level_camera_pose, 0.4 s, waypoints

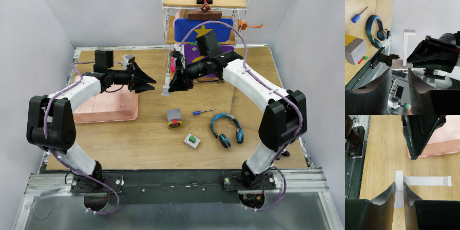R -21 619 466, -92 39 -7, 1 19 98, 12. L -96 640 500, 94 28 19, 24 -95 22, 27. Camera 861, -2 87 49, 100 2 0
R495655366408539493501519598012 L476660375594528519524405522027

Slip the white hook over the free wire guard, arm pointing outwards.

R495656363408537488496521598000 L476660375594528518524406522027
